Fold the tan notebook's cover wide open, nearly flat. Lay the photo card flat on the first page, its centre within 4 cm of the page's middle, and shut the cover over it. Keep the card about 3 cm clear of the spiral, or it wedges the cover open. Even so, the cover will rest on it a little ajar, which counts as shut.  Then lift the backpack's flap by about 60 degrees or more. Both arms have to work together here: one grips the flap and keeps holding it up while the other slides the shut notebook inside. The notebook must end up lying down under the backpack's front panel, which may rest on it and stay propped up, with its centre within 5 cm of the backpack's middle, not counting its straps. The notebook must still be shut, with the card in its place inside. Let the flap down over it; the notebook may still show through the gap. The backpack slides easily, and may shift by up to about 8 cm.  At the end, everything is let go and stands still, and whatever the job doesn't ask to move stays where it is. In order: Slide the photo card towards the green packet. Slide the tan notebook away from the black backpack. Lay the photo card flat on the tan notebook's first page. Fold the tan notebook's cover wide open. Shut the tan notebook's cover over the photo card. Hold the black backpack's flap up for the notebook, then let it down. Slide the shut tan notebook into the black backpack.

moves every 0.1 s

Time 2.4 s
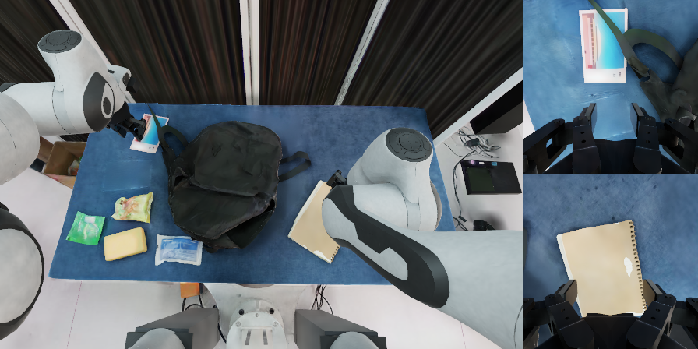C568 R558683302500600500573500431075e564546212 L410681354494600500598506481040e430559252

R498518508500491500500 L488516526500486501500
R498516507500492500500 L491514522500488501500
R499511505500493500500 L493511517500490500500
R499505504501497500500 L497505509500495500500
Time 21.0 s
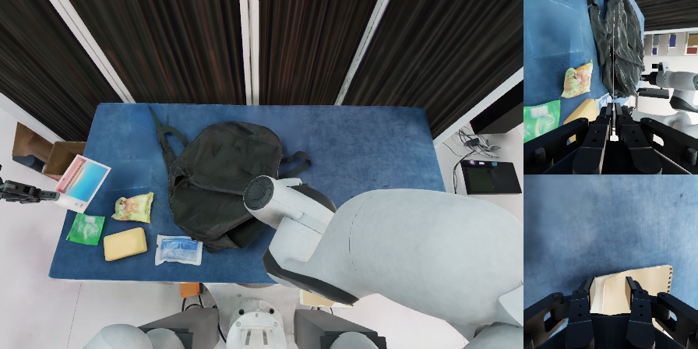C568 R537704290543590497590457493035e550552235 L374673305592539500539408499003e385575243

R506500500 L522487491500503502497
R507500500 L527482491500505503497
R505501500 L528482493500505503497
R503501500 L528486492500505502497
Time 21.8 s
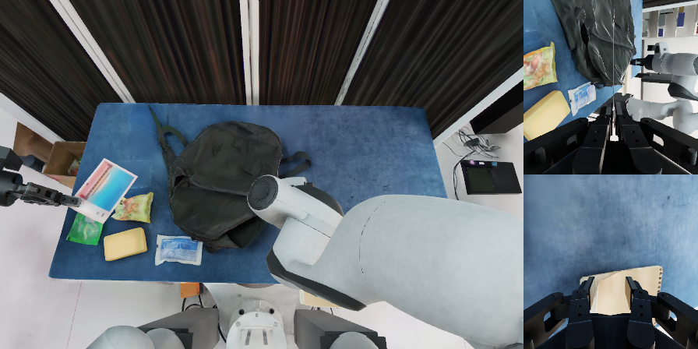C568 R540701289545589497589455493035e552551231 L397661297589543489543410494003e402560237

R506474493499500495500 L530497492501503502497
R513470490499500494500 L529498492
R513477490499500495500 L520499495500501501497
R514481489499500502500 L520500495500501501497
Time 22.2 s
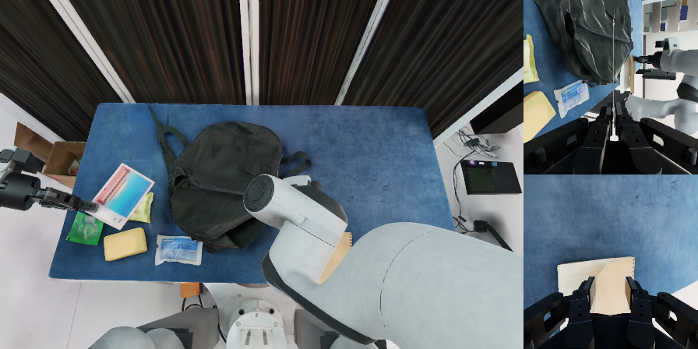C568 R545690286551586497586449493035e554548219 L407660294589545487544410493003e410555233

R518481489499500507500 L521500495500502502497
R522479490500500508500 L523500495501502502497
R522482489500500510500 L527501494501502502497
R521488488500500513500 L530501492501503501497
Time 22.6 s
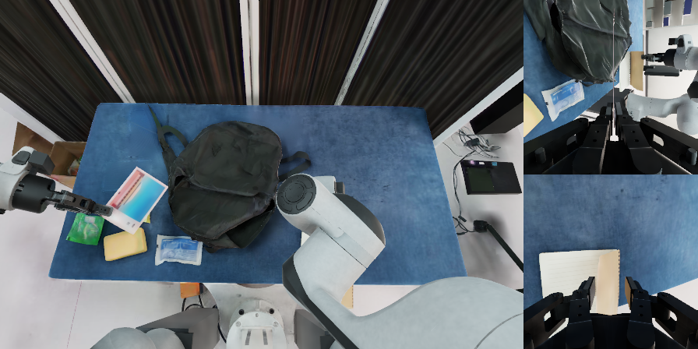C568 R553683282540591497591459493035e561546202 L417660291587546484545411491003e416552231

R528488489500500516500 L535501491500503502497
R529487488501499517500 L536501492500503503497
R526493492501499518500 L534500492501502502497
R527496496501500519500 L534501491501503501497
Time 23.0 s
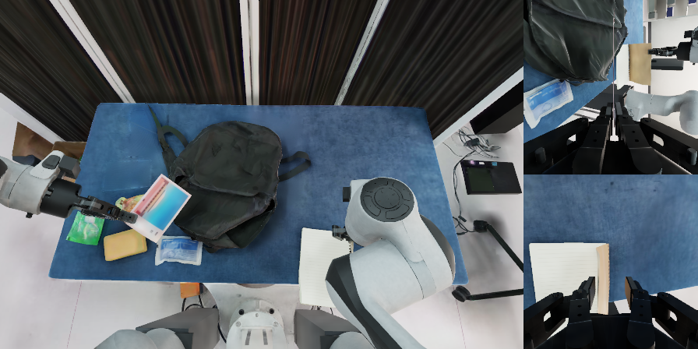C568 R565678279518598499598482492035e570549183 L432660287585548480547412488003e425549226

R528500498501500520500 L534501491501503502497
R527500498501499521500 L534501491500503503497
R522504498501499520500 L534500492500502502497
R520507499501499520500 L534500491501502502497
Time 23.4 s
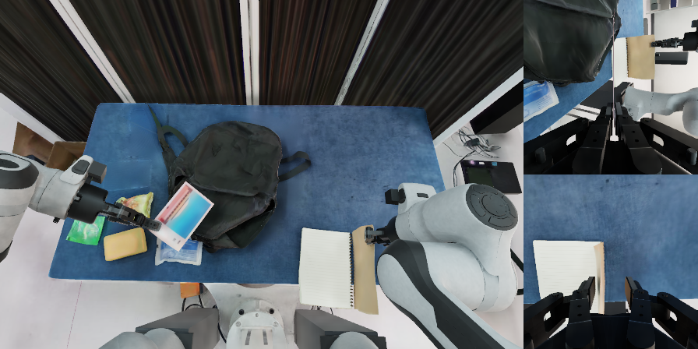C568 R576679277490600501599510492035e576552178 L446660283583550477548413486003e434547221

R520510501501499520500 L534501492501503502497
R522512501501500520500 L535500491501503502497
R523514500501500520500 L535500492500503502497
R523515500501499520500e529501528 L533501492
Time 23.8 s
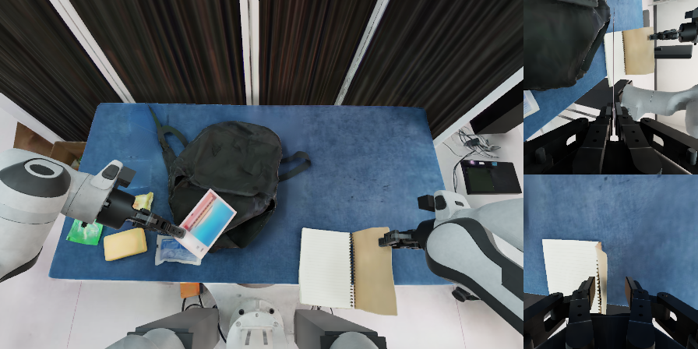C568 R585684276463593503593537493035e585552185 L460660279581552473549415484003e442546215

R524519501501499520500 L534501492501502502497
R524522502501500519500 L534501491501503502497
R521526502501500517500 L535500491500503502497
R519527502501499516500 L535499492500503502497
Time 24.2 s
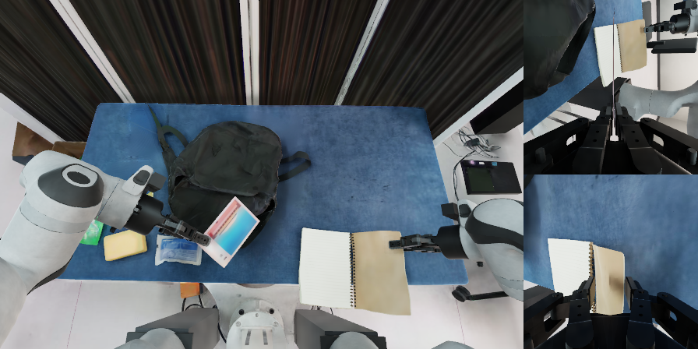C568 R592691276444583504582556493035e594553198 L472660276579554471550416481003e447547209

R517531501501500518500e563534515 L534500492501503502497
R519536500501500520500e578550500 L534501492501503502497
R517537497501500518500e574554495 L535501492501502502497
R514535497500500514500e556549498 L535501492501502502497
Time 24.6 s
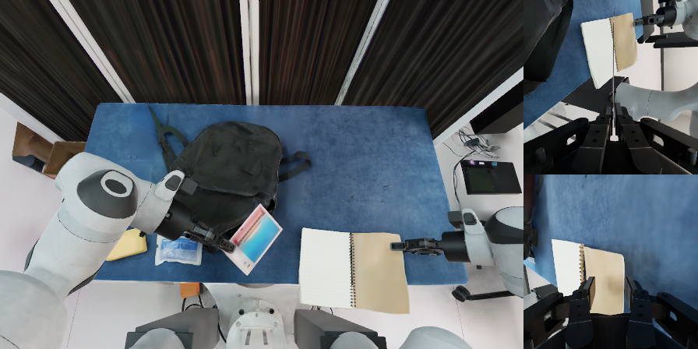C568 R597704276425566507566575495035e617568200 L488660271576556467551417478003e452548202

R508516499500499505500 L534502491501502502497
R504500502 L534504491500503502497
L533507492500499502497
L534509493500495502497
